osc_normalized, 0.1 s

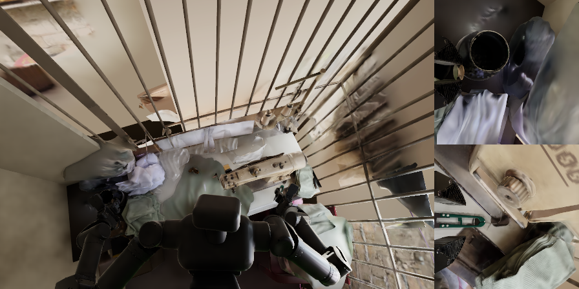R 240 -431 75, 46 -25 -85, -48 -88 0, 43. L 138 602 180, 42 33 -85, 62 -79 0, 21. Camera 42 9 1454, 35 -1 -94, 2 -100 1

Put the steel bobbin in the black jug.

[0.000, 0.000, 0.000, 0.000, 0.000, 0.000, 0.16, 0.027, 0.082, -0.024, 0.000, 0.000, 0.000, 0.87]
